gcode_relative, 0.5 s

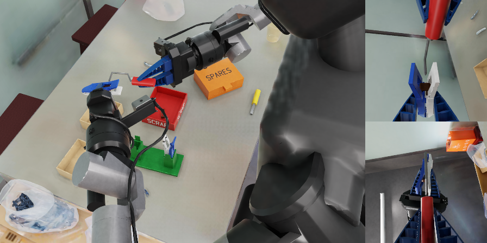R 397 -91 268, 55 84 3, -10 10 -99, 16. L 478 -29 266, 54 -82 -20, -25 7 -97, 19. Camera 85 414 937, 22 -53 -82, -92 -38 0

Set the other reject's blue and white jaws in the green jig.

T1 G91 G1 X0.0 Y0.0 Z0.0 A0.0 B0.0 C0.0 S0.0
T2 G91 G1 X6.7 Y-3.4 Z-2.3 A0.9 B-8.3 C-1.9 S0.0
